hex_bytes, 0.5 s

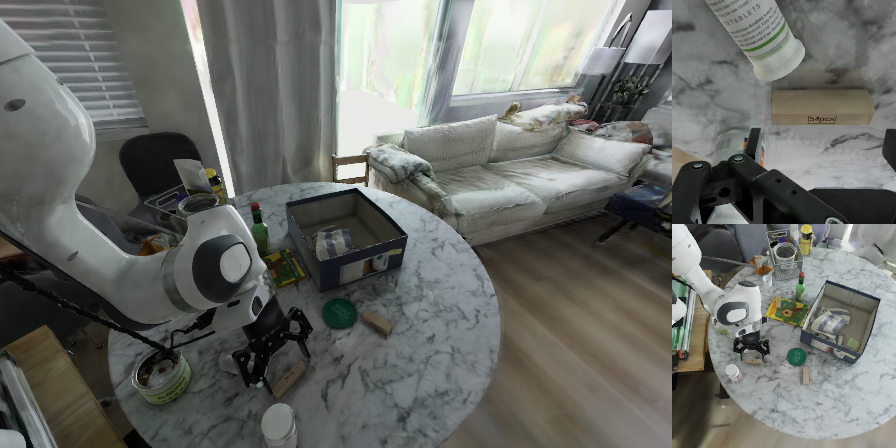R -81 543 256, 35 88 -33, 68 0 73, 88. Camera 583, 1 59 81, 100 -2 0

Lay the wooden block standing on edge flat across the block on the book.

86B7F78C77E58107E8005
